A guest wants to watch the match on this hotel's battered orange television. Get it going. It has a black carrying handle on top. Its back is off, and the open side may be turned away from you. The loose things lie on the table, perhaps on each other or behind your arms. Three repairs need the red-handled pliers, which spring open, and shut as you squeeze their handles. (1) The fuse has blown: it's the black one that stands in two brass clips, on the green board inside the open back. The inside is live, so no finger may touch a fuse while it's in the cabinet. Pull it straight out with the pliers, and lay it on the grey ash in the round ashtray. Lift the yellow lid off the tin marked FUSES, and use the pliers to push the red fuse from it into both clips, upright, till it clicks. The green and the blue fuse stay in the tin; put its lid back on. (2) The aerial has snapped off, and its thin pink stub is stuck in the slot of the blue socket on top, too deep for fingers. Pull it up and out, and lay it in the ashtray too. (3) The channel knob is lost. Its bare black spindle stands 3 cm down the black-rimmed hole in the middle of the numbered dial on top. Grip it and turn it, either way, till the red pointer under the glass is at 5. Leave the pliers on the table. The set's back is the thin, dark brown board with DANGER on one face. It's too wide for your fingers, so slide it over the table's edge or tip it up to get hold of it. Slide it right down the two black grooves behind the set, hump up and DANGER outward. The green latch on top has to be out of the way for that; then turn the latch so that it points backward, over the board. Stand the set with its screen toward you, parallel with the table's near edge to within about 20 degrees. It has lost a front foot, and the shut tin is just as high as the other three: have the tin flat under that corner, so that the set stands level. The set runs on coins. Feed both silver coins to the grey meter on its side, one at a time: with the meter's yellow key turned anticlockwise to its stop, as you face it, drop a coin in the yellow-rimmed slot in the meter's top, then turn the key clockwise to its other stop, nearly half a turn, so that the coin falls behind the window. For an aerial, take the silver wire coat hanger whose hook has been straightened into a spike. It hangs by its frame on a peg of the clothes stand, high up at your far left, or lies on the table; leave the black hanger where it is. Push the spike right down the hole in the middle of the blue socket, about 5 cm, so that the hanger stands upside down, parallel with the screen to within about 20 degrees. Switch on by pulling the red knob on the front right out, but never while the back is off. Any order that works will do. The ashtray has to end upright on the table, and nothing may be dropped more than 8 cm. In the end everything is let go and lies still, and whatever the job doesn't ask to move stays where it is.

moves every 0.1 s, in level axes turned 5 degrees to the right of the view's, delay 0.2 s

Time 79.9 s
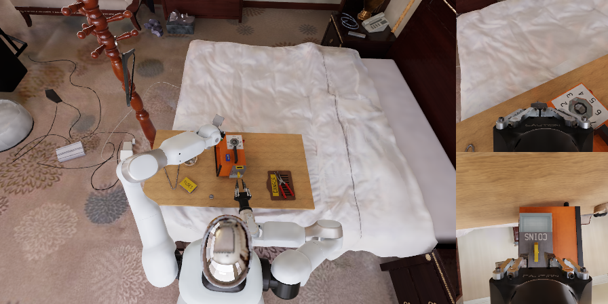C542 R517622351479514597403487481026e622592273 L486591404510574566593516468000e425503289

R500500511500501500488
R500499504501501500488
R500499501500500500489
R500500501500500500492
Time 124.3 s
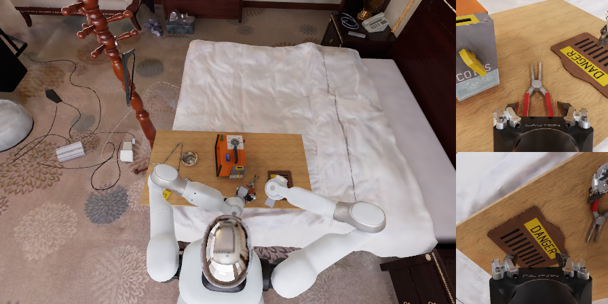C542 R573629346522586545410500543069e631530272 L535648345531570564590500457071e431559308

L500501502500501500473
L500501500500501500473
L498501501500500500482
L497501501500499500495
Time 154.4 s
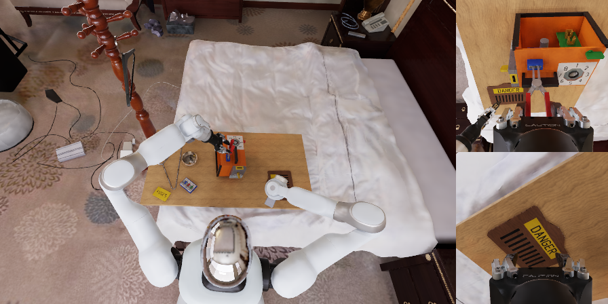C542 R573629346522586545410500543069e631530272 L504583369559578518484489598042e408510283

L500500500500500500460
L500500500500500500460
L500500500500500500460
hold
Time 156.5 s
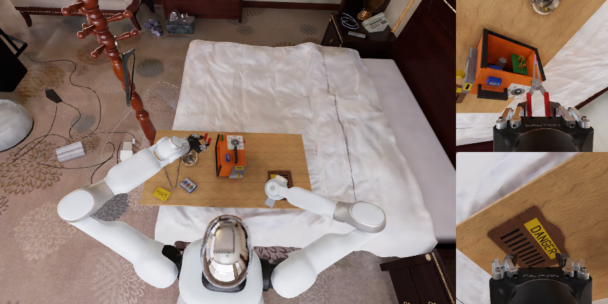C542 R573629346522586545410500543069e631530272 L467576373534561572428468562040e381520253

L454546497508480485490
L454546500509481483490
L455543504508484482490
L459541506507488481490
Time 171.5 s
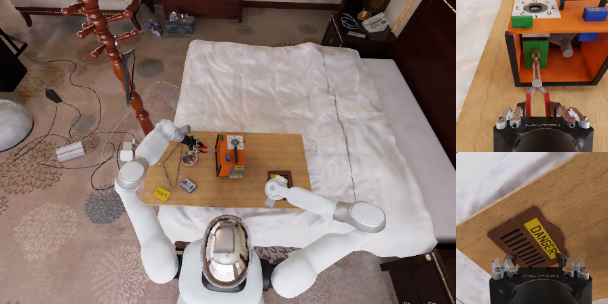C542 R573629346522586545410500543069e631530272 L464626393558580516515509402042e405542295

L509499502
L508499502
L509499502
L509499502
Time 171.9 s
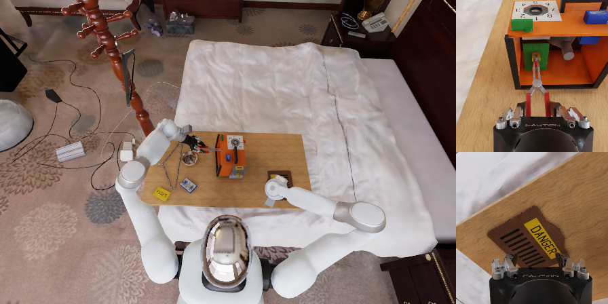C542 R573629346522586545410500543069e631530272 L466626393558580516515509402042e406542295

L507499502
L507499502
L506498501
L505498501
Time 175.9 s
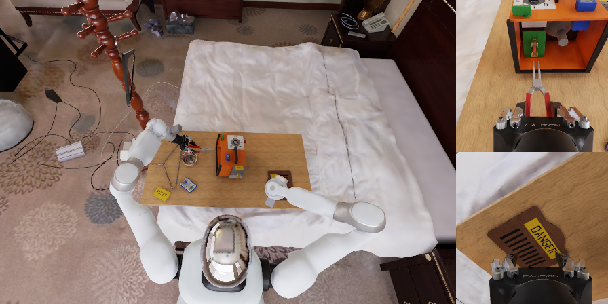C542 R573629346522586545410500543069e631530272 L449624394559578520520510403044e401544291

L504524542499474493500
L525521542499476494500
L536523537498477494500
L535527523498484493500
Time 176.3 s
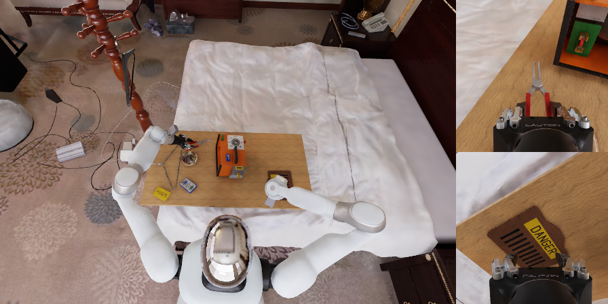C542 R573629346522586545410500543069e631530272 L449635410555573542556506417044e401553292

L529529511499491493500
L511525505500495497500
L504516502e503516500
L500505502e501510500
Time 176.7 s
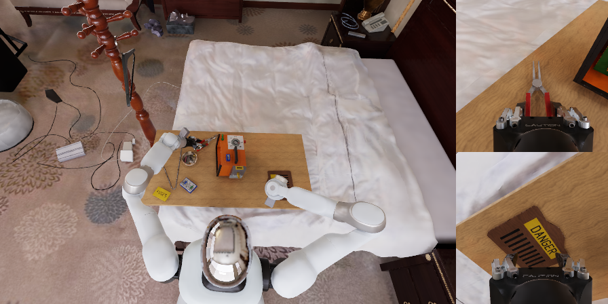C542 R573629346522586545410500543069e631530272 L459647417552569549569500427044e406561295

L501501501
hold
L500498501
L500498501
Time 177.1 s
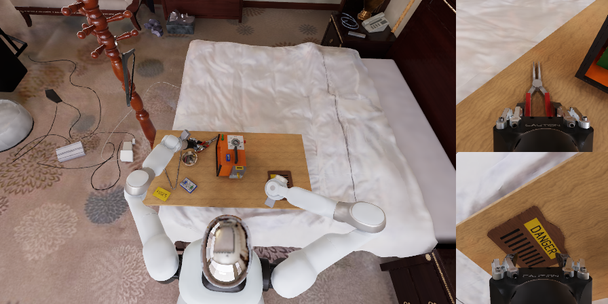C542 R573629346522586545410500543069e631530272 L459648417552569550569500428044e406564295

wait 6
L500500501500500499528
L500500501500500499528
L500501500499500500518
L502502499
L502501499
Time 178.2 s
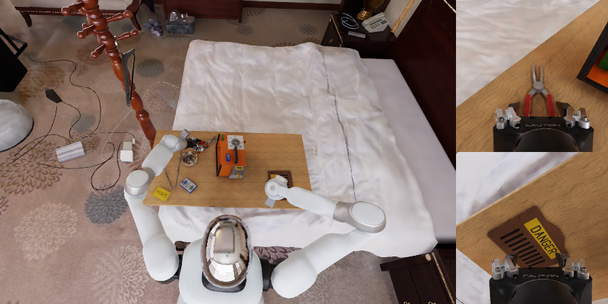C542 R573629346522586545410500543069e631530272 L459648417553569550569499428071e406564295

hold
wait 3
L499495498
L498489497
L492475491500501502500
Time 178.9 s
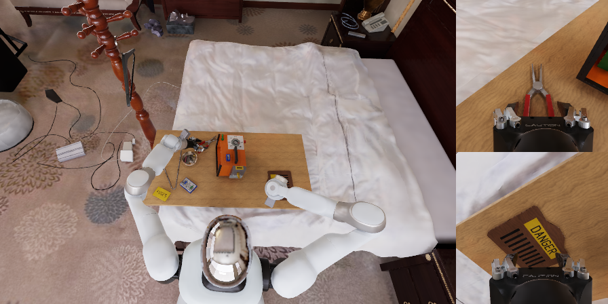C542 R573629346522586545410500543069e631530272 L459648417553569550569499428071e406563295

L487466484500503503500
L478476466499511511500
L472495447497517518500
L470503440496519520500e475477475
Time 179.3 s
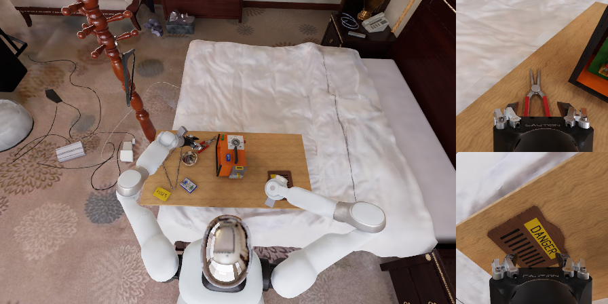C542 R573629346522586545410500543069e631530272 L454637409550574545564504423071e398555290

L470502440496519520500e477480475
L472500442496519519500
L471500442496519519500
L471502441496519520505
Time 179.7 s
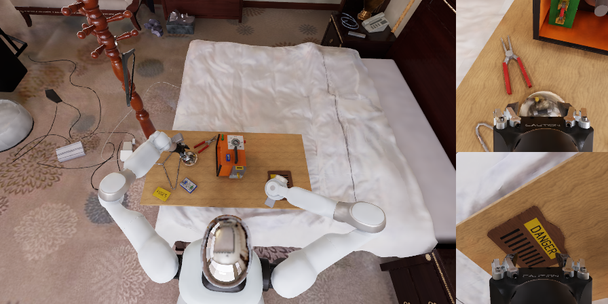C542 R573629346522586545410500543069e631530272 L440638385536589528537514408071e389545280

L471502440496519520505
L472501440496520519500e483491471
L471501441496520519500e483496470
L473501441496519519500
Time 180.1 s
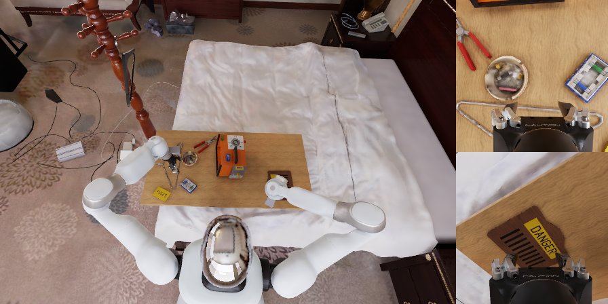C542 R573629346522586545410500543069e631530272 L425638361513598516505515401076e383537269

L474501441496519519500
L475502444496518518500
L476502448496517517500
L485501463497512511500
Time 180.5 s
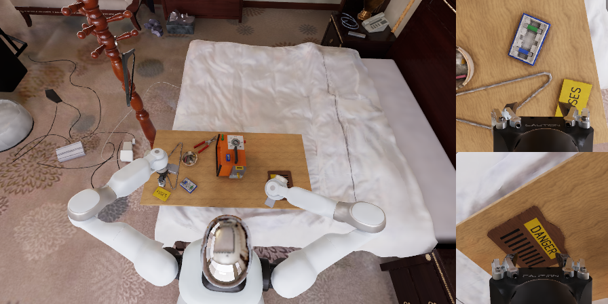C542 R573629346522586545410500543069e631530272 L412638338487599511475507403076e377536257

L492502475498508506500
L495501489499504503500
L500501496
hold
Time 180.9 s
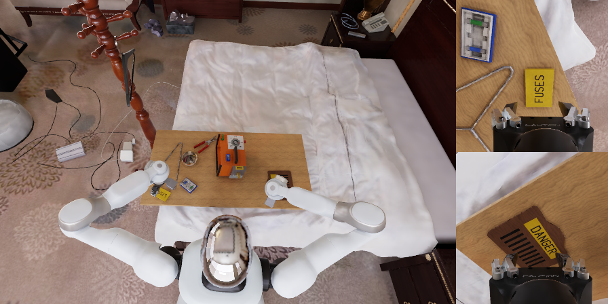C542 R573629346522586545410500543069e631530272 L407639327477597510463501407076e374536250

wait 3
L500503500
L502506499
L504512499
L505516499
L504515498e504495509
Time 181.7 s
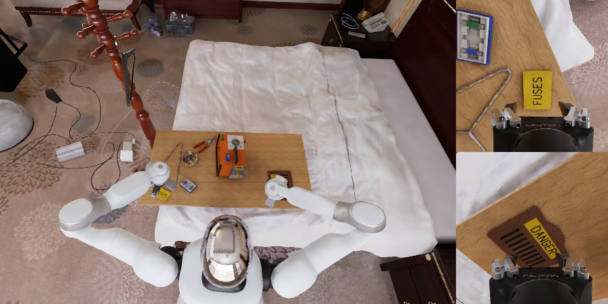C542 R573629346522586545410500543069e631530272 L408641327477597510463501407076e375536251

L502509498e504494507
L499507499
L500508500
L499509500
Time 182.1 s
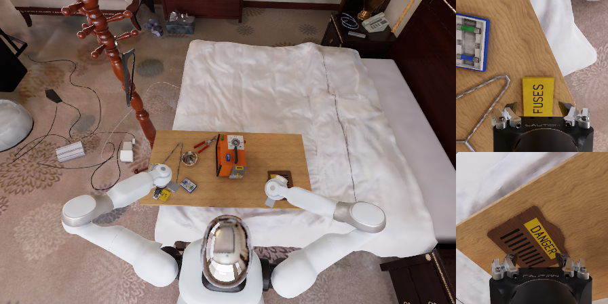C542 R573629346522586545410500543069e631530272 L409645326477597510462501407076e376535254

L499508500
L499508500
L499508500
L499505500500500501460
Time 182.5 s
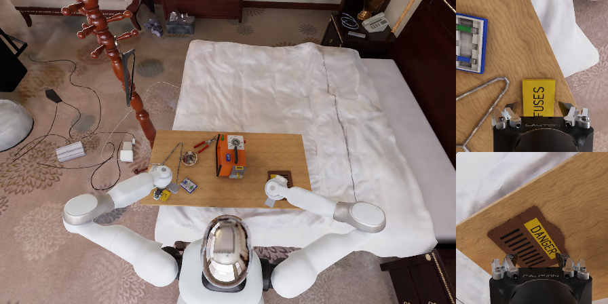C542 R573629346522586545410500543069e631530272 L409648326477597510462500407076e376535255

L499502500500500501460
L499500501500500500460
L499501501500500500460
L499501500501500500460
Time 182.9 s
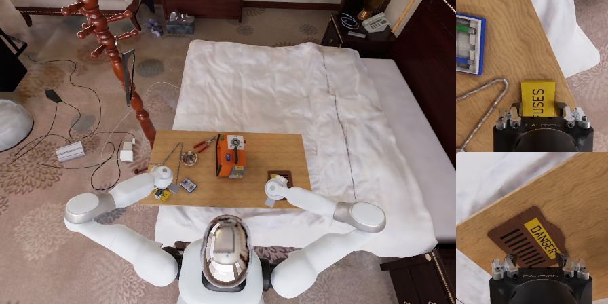C542 R573629346522586545410500543069e631530272 L409649326477597509462500407057e377535256

L500500500501500500460
hold
hold
hold
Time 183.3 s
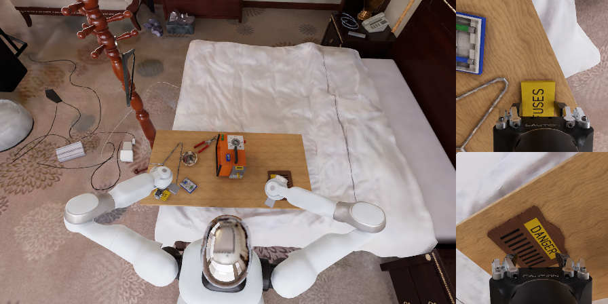C542 R573629346522586545410500543069e631530272 L409649326477597510463501407057e376535255

hold
L500496500
L500492500
L509485510500501499490
L519479519500502498490
L531477536501507499490
L538481545501510500490
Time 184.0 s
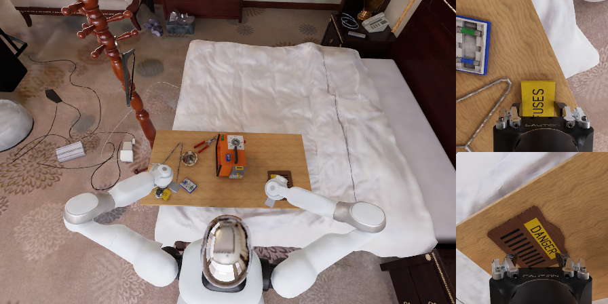C542 R573629346522586545410500543069e631530272 L413644329478597510461501408057e379533259

L538488545501511501490
L535493542500512502490
L525498529500508501490
L516501519501503500490
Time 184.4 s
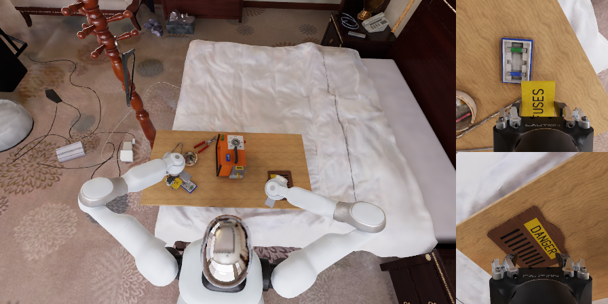C542 R573629346522586545410500543069e631530272 L428639346479597514447500415057e388528272

L507502508
L504500503
hold
hold
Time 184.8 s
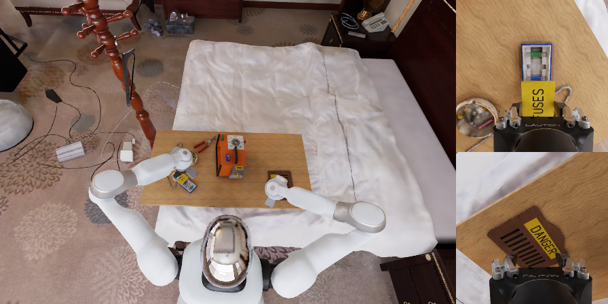C542 R573629346522586545410500543069e631530272 L432639351479597515444501417057e393527279

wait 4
L502501498
L505501497499501500490
L511503493498501499490
L516503489498500498490
L517504488498500497490
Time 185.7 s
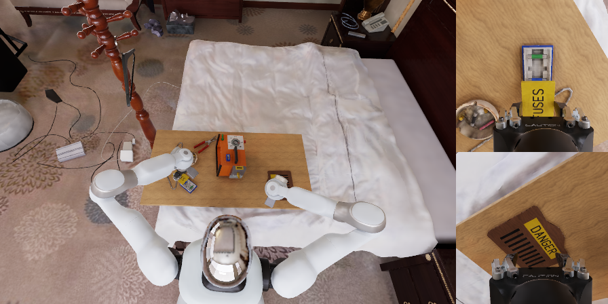C542 R573629346522586545410500543069e631530272 L434639350480597514444501417057e393527279

L516504489
L513503491499501498490
L511502492
L507501496
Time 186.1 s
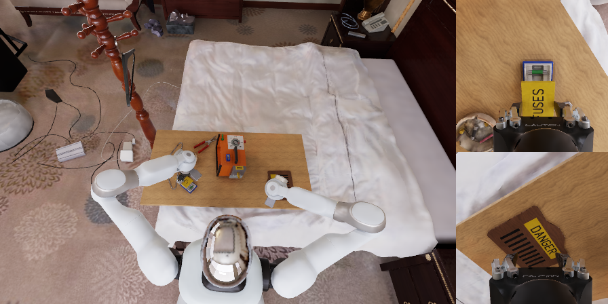C542 R573629346522586545410500543069e631530272 L441641346483598512444501417057e394528280

L505503496
L505505497
L505506496499500499490
L505506496
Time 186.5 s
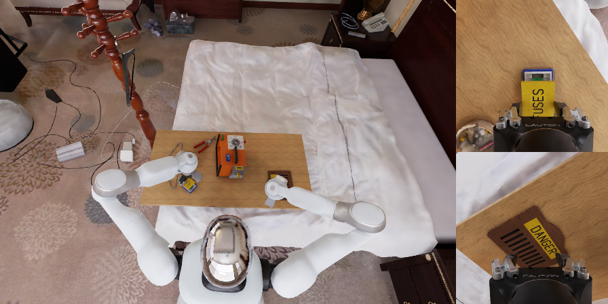C542 R573629346522586545410500543069e631530272 L443642344484598512444501417057e394528281

L504506498
L503503499
L502501499
hold
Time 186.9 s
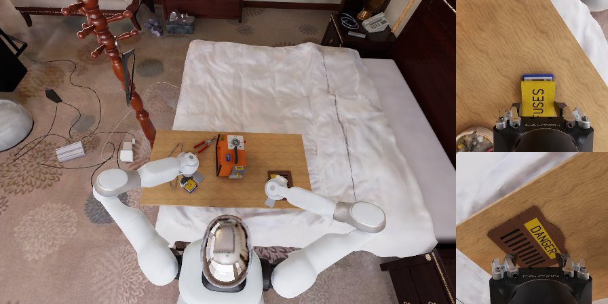C542 R573629346522586545410500543069e631530272 L444644344485598511444500417057e395529282

hold
L501503499
L501506499
L502505497
L503502497
L503503497501500502490
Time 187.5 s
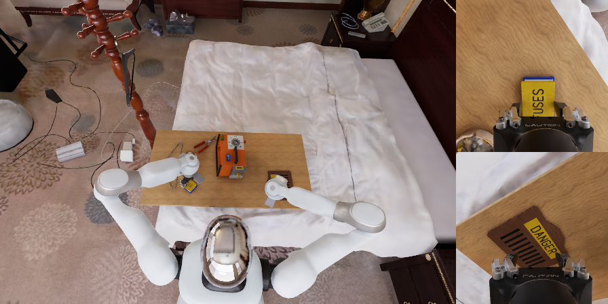C542 R573629346522586545410500543069e631530272 L445645343485598511444501417057e395530282

L503504498502500503490
L502505498503501504490
L500505498503501505490
L499503498501501503514
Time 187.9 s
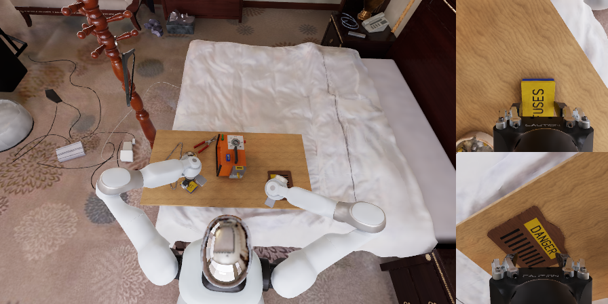C542 R573629346522586545410500543069e631530272 L446646343481597514445501417057e397530284

L499501499500501501509
L498501500500500500507
L498501500
L498501500
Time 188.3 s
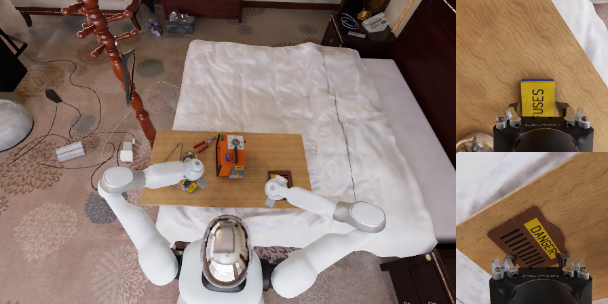C542 R573629346522586545410500543069e631530272 L446647342479597515444501417066e398529285

hold
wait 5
L500503500
L500506501
L500507501
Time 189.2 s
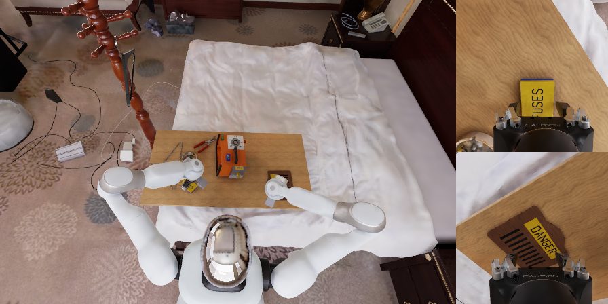C542 R573629346522586545410500543069e631530272 L446647342479597515444501417066e398530285

L500505502
L500502502499500501460
L500501501499500501460
L501500500500500500460
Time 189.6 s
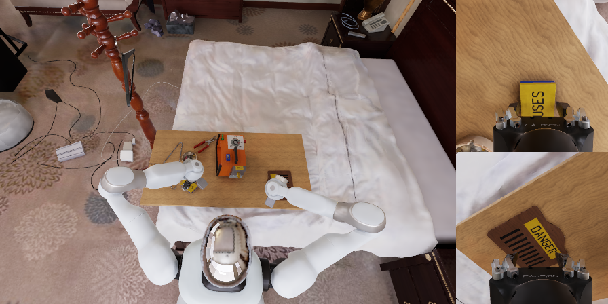C542 R573629346522586545410500543069e631530272 L446650343479597515444501417062e398531286

L501500499500500500460
L501500500500500500460
hold
hold
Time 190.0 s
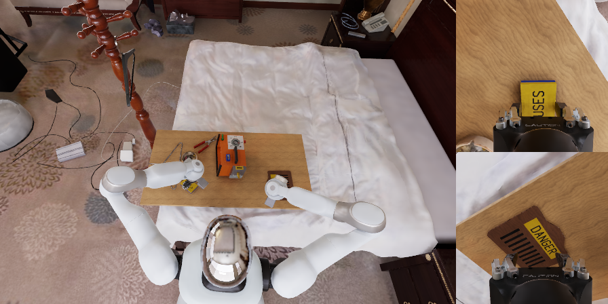C542 R573629346522586545410500543069e631530272 L446649343479597515444500417058e399530286

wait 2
L500496499
L500492499
L510484501500503500490
L520479502500506499490
L541483504500513499490
L554491504500519500490
L548505503500517500490
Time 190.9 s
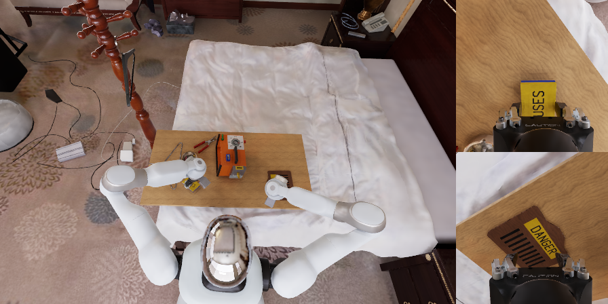C542 R573629346522586545410500543069e631530272 L454643344481597516436500423058e402528288

L534516503501512500490
L516519502500505500490e509515512
L505515501e502515506
L499507501
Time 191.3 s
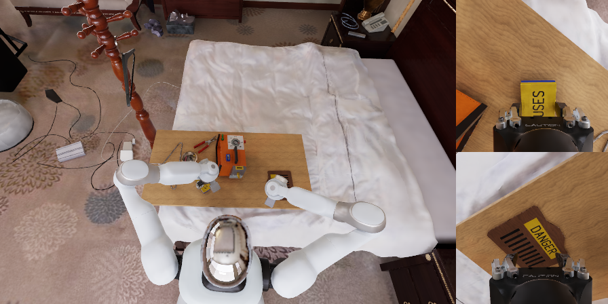C542 R573629346522586545410500543069e631530272 L469648344484597520423500437058e410529294

L499501502
hold
hold
hold
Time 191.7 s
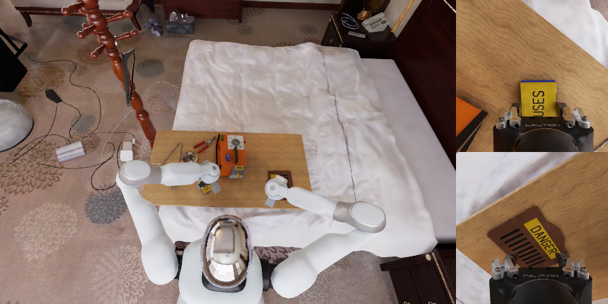C542 R573629346522586545410500543069e631530272 L469650345484597520423500436058e411531296

hold
L499501501501500500514
L499501501501500500514
L499501499500500500512
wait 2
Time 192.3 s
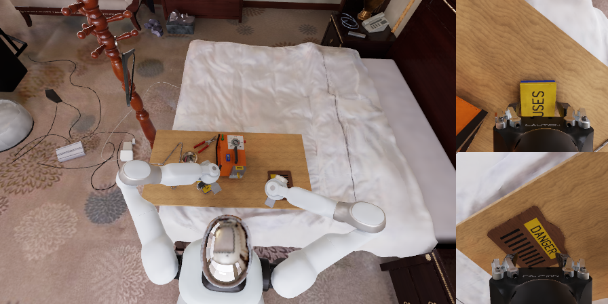C542 R573629346522586545410500543069e631530272 L469650345484597520423501436070e410532296

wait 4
L500494499
L501488499
L502473498
L504461498
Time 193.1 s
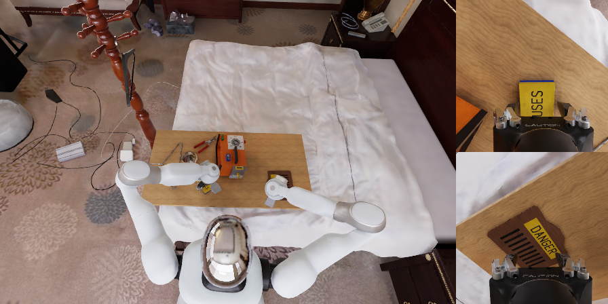C542 R573629346522586545410500543069e631530272 L469648345484597520423500436071e410529294

L509447499504508503494
L513440498507515507494
L519438502509517508489
L522440506509516507492
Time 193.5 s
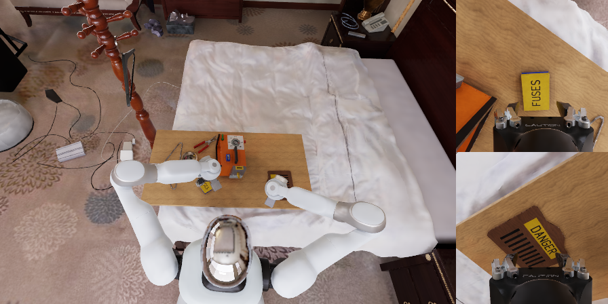C542 R573629346522586545410500543069e631530272 L471628343481595526417499444066e410520291

L527445515508515507490
L532449523508515507494
L538459532507513506493e540472501
L542466538507511505495e545477505
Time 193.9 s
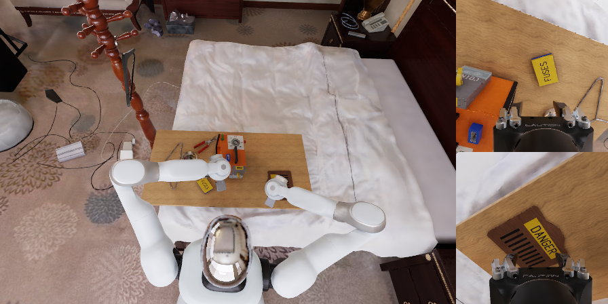C542 R573629346522586545410500543069e631530272 L482606348479589541407494465054e419508288

L542476543506509505500
L543483545505508504500
L542490543504507503500
L539494541504506502500
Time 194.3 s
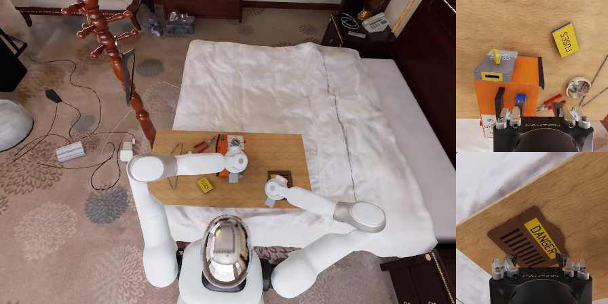C542 R573629346522586545410500543069e631530272 L499596365480584550403489479050e435502292

L527496529503503501500
L517497518502501500500
L508498509
L503500503e500505504
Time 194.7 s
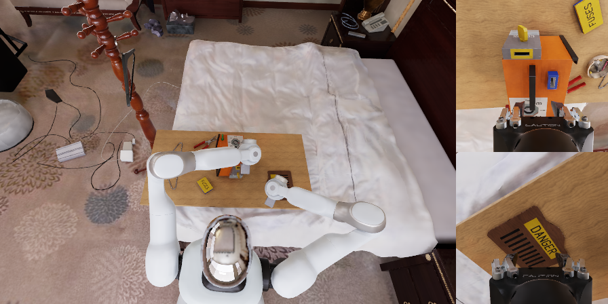C542 R573629346522586545410500543069e631530272 L510594377481581555402488484050e447505296

Le498505503
hold
hold
hold
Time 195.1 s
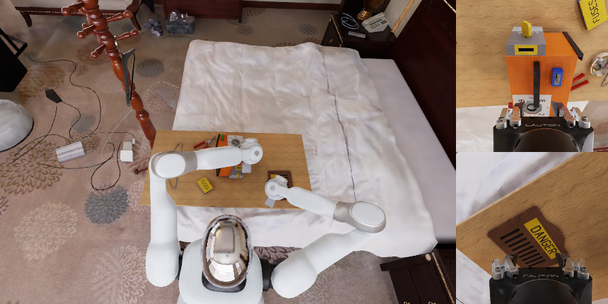C542 R573629346522586545410500543069e631530272 L511595377481581555402488484050e448506297

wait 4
L500503500500500500492
L499508500499500500492
L499516499499501500494
L498519499
L497519497
